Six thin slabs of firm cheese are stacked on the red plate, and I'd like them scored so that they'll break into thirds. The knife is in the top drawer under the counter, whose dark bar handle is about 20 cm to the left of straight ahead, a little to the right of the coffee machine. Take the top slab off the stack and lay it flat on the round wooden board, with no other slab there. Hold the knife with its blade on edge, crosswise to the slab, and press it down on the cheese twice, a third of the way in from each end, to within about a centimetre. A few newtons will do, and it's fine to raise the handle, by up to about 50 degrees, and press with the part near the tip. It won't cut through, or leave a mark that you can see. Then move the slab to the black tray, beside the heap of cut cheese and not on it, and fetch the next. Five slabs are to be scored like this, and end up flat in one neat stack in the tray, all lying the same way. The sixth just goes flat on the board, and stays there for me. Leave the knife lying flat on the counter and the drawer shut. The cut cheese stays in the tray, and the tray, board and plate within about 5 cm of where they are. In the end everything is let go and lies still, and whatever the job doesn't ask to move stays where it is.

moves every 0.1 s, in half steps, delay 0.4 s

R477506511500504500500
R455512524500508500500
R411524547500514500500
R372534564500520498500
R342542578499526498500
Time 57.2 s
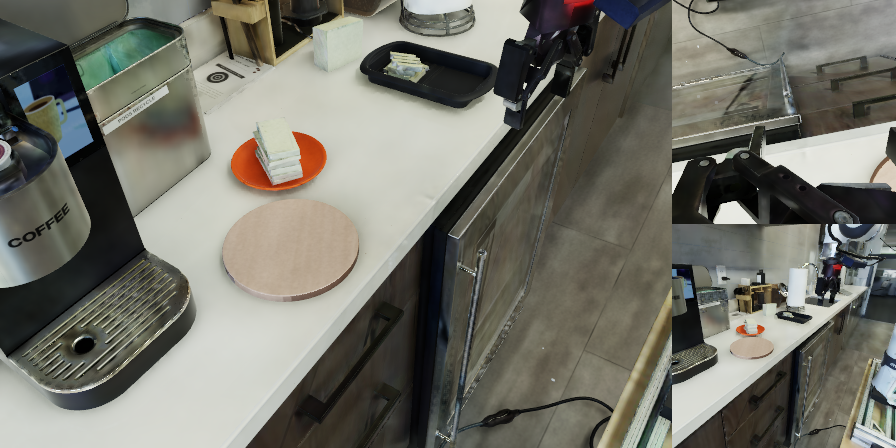C543 R552600397500600498426499432088e641509322

R326550584497528497500
R319554589495530497500
R316554592494530499500
R317554596494530499500
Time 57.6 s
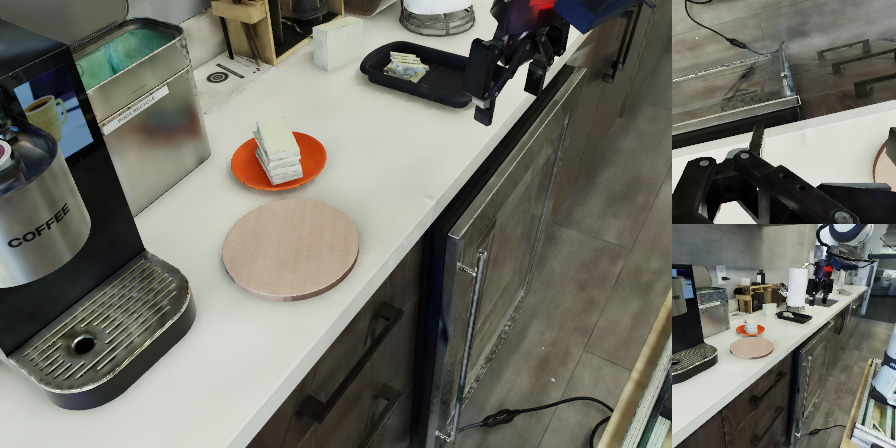C543 R542602403499600501423500437088e632504328

R318552599496530499500
R320552599498530500500
R322550602500530498500
R328550603501528496500
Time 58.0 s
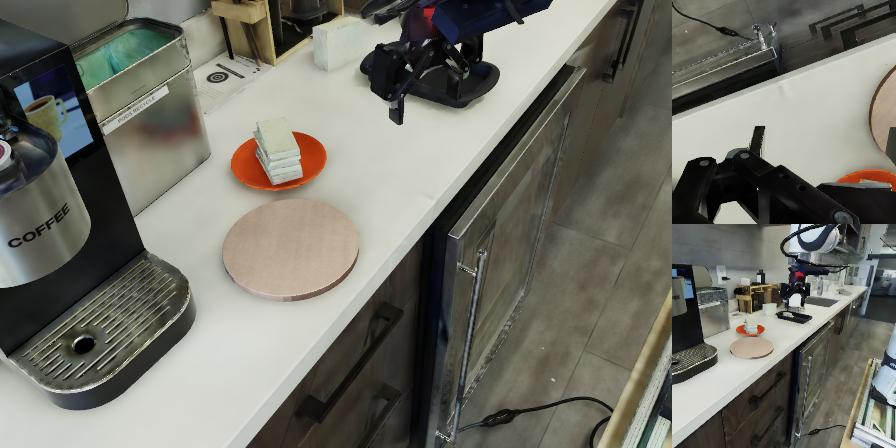C543 R519609414500600501415500447088e609499347

R332548600501528496500
R361542582501524496500
R388532566499520494500
R430518543499512494500
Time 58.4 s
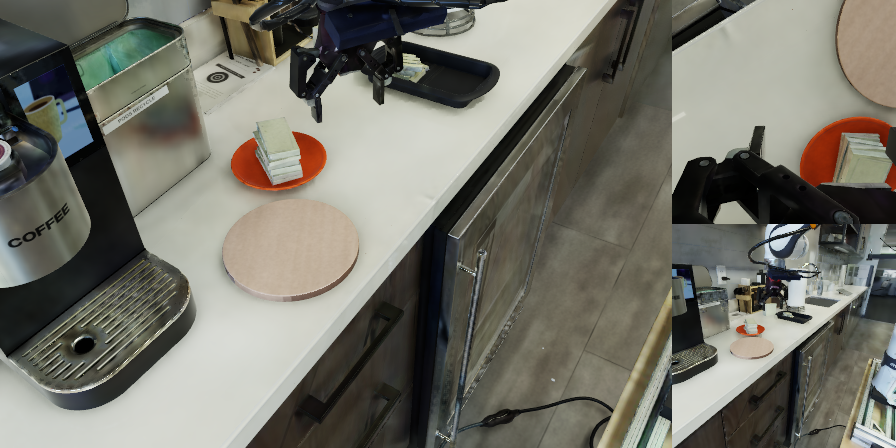C543 R495615426499600499409499459088e588503364

R463504526501508494500
R486496515501504494500
R498492508501504494500
R503492503501502494500
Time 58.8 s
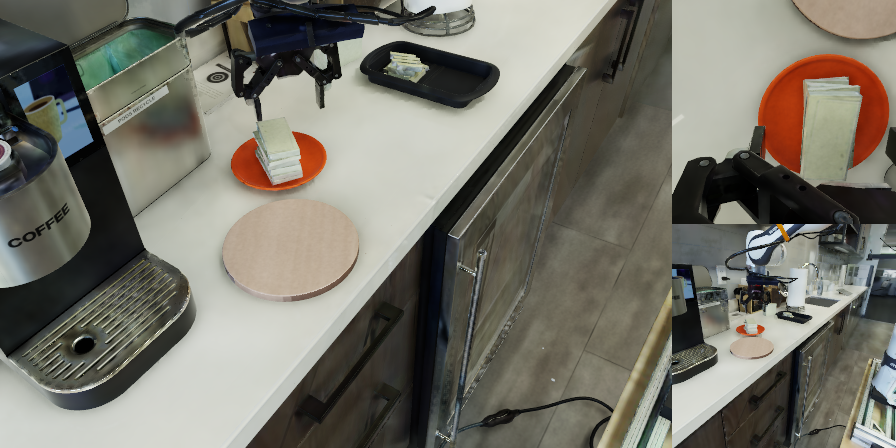C543 R475622437498600499405498469088e572513377

R505494503501502494500
R503496503
R503500503
hold
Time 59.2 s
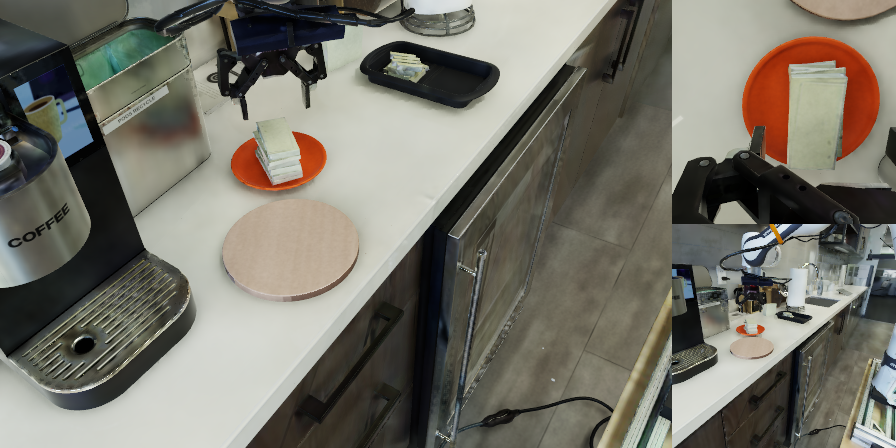C543 R471623439498600499404498471088e569516379

hold
hold
hold
hold
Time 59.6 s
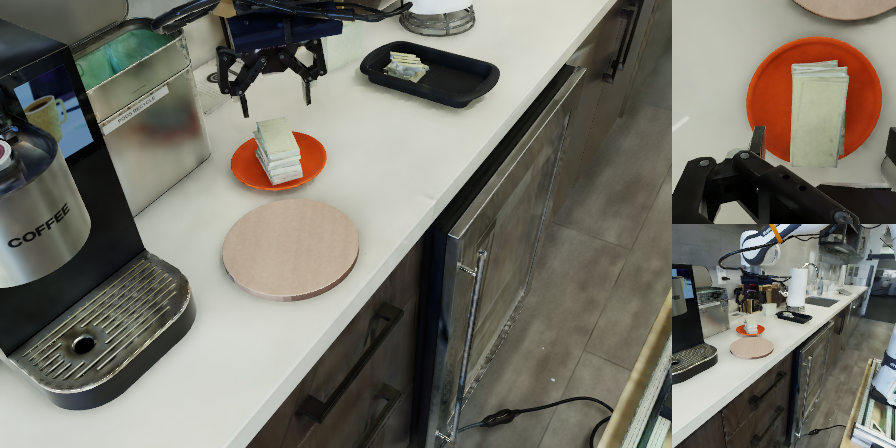C543 R471622439500600500404500471088e568516379

hold
R495514505500502500478
R489528514500502500478
R484544517500502500480
R481556520502502500490
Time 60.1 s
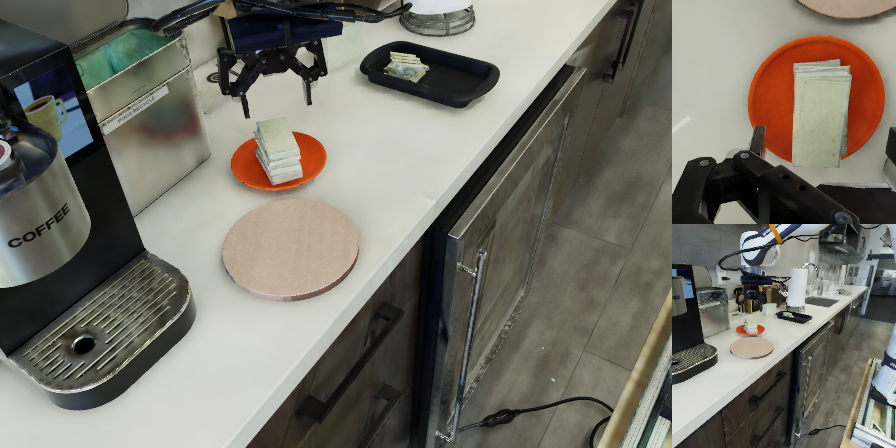C543 R472622440501600500404501471088e568517379

R482554516
R482546514
R485538511
R488532509503500505500
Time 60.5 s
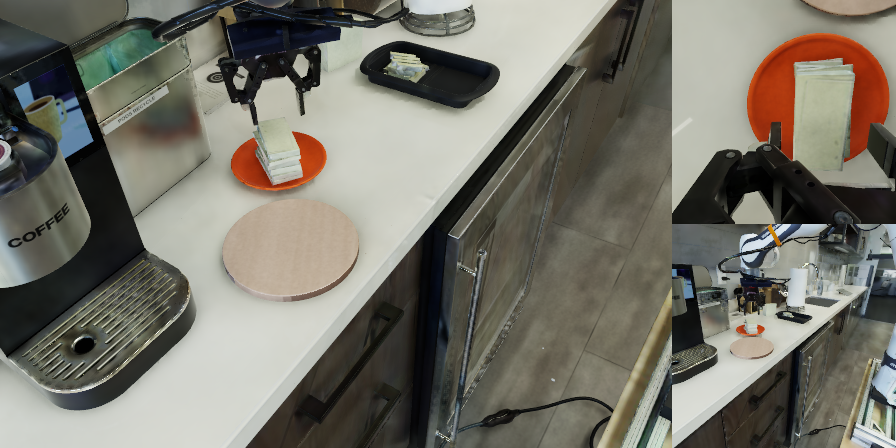C543 R471625440502600499404502472066e567518381

R488520507503500507500
R488512507503500507500
R490506506503500505500
R490502506
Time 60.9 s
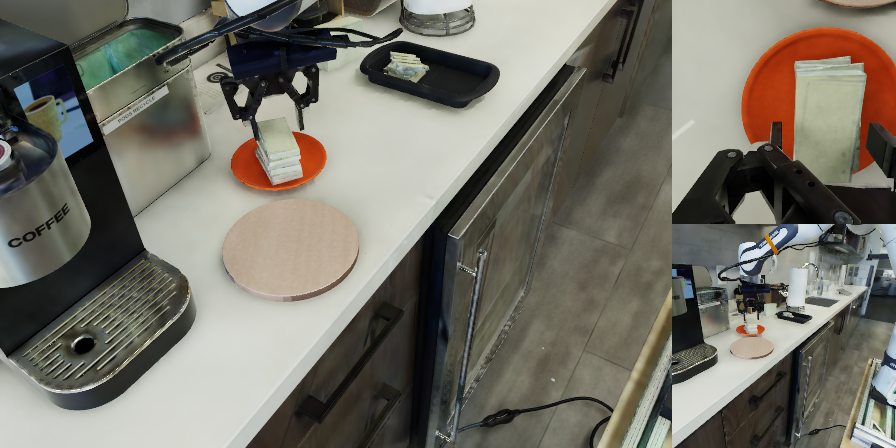C543 R471632441503600499404503472065e564521383

R490502506
R492502506
R493504504
R495504503
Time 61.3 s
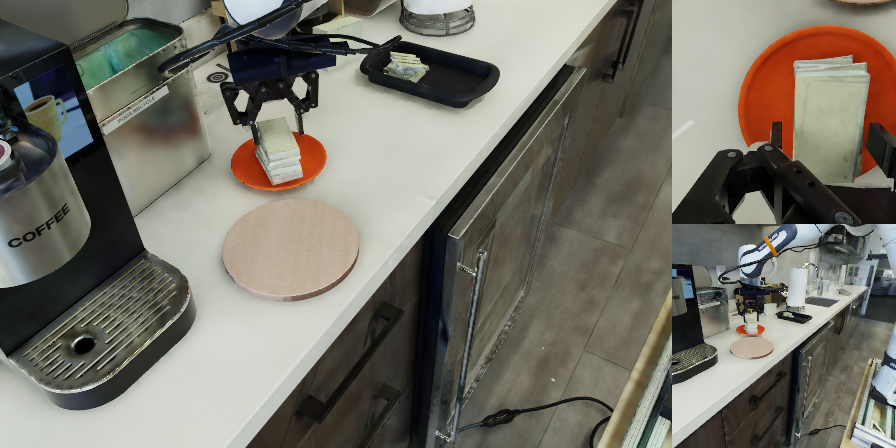C543 R470634442503600499404503472065e563522383

hold
hold
hold
hold
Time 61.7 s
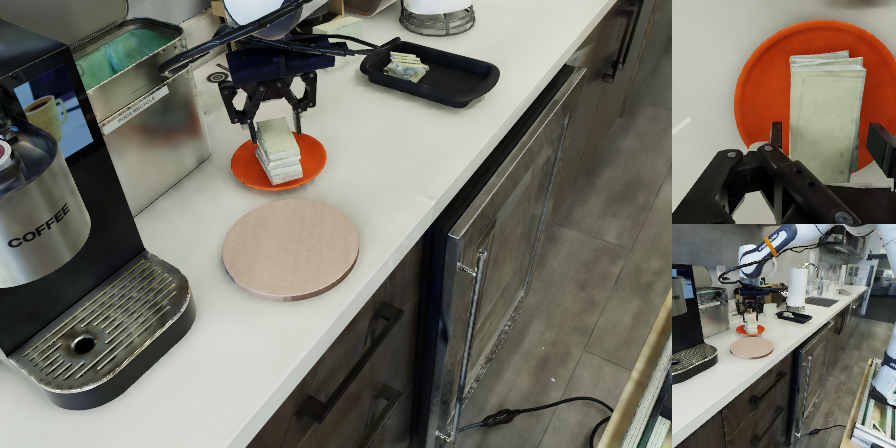C543 R469634442501600500404501472065e563522383

R502498499
R502498499
R502498499
R502498499
R502498499
R502498499500500500460
R502498499500500500460
R502498499500500500460
R502498499500500500460
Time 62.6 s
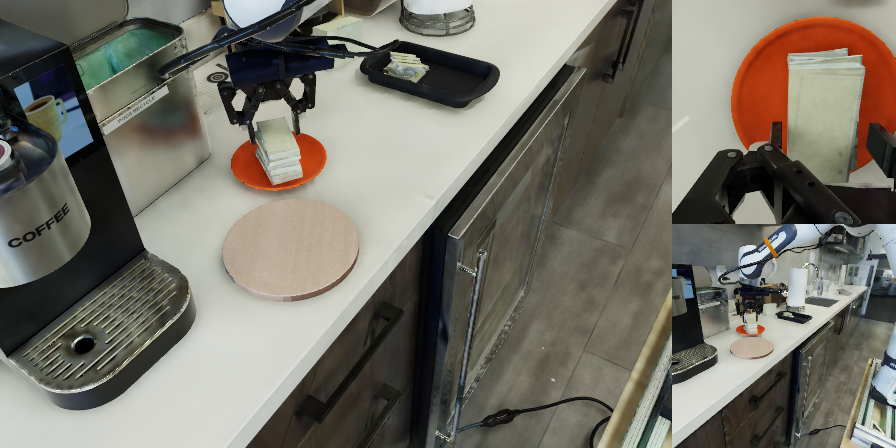C543 R469635443501600500404501472065e563523383

R503498497500500500460
R503498497500500500460
R503498497500500500460
R503498497
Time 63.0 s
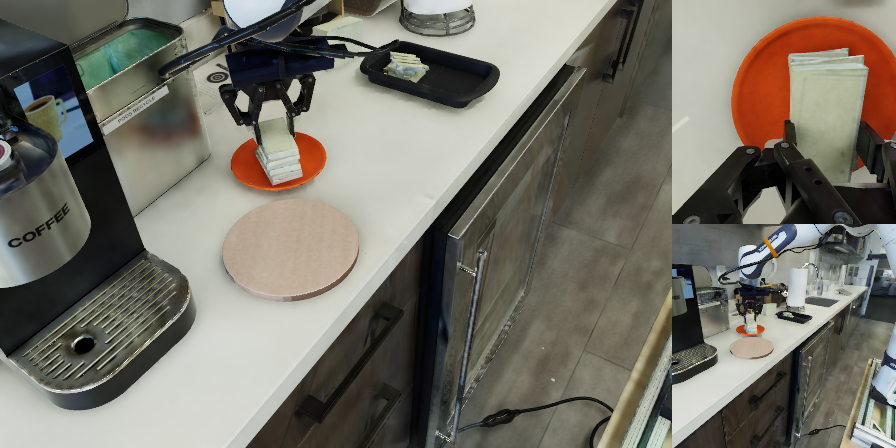C543 R469635443501600500404501472047e563523383

R503498497
hold
hold
R502480492500494500490
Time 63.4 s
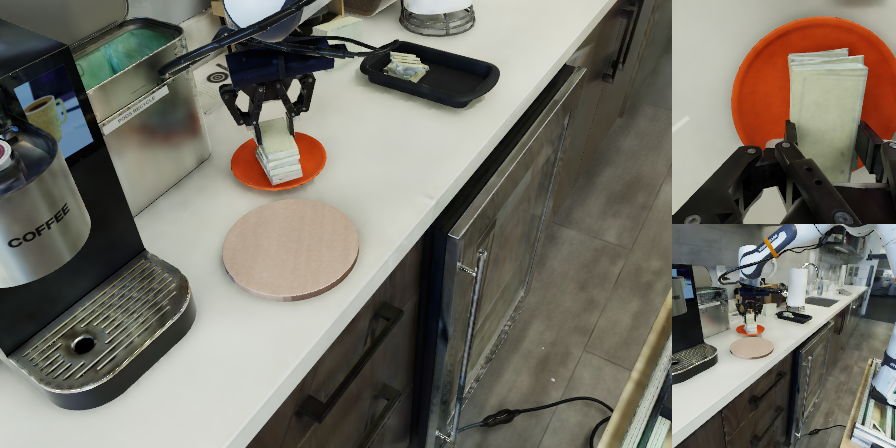C543 R469635443501600500404501472047e563522383

R501460486500488502490
R505454460500462502490
R509456436498440500490
R514468425499422498490
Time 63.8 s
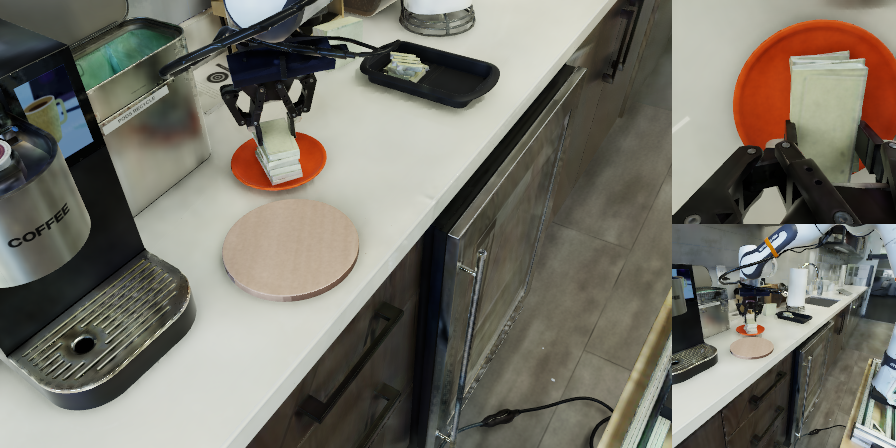C543 R469634442501600500404501472047e563522383

R518478426499414498490
R519486439499410498490
R516490450498408500490
R514494460498408501490
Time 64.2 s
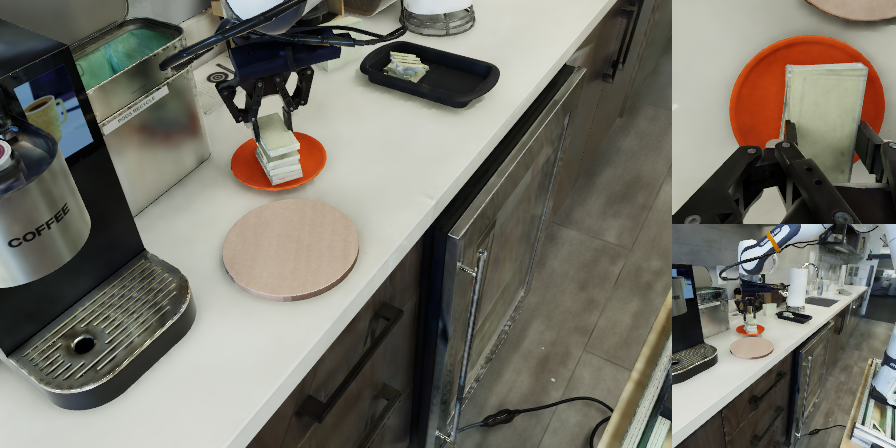C543 R469629437500600501410500457047e566519380

R510494465498408501490
R508496465498406501490
R506494465500406502490
R505494462499406504490
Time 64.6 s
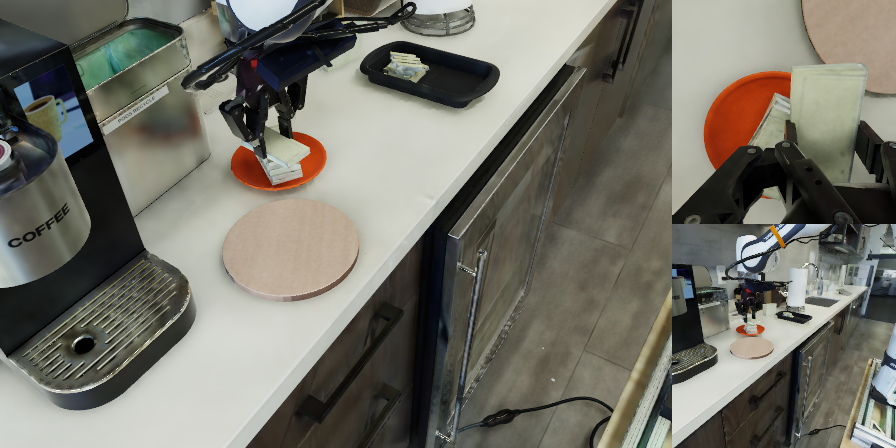C543 R471628426501600501435502424047e569515376

R505494460499408504490
R506492458499408504490
R506492458500408502490
R506490458500408502490
